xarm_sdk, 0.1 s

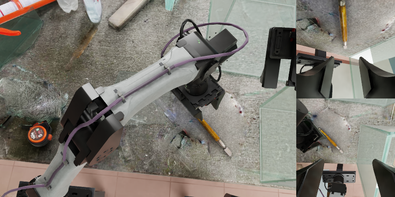R 275 -273 324, 49 0 -87, 2 -100 1, 87. L 262 -160 105, -11 -21 -97, 65 -76 9, 46. Camera 47 -22 804, 32 3 -95, 9 -100 0
right.set_servo_cartesian([274.7, -272.7, 323.5, 179.5, -29.2, 1.1])
right.set_gripper_position(850)
left.set_servo_cartesian([262.3, -159.9, 105.2, 174.5, 12.7, 39.3])
left.set_gripper_position(453)

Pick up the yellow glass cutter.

left.set_servo_cartesian([246.0, -169.3, 90.1, 180.0, 14.8, 42.3])
left.set_gripper_position(442)
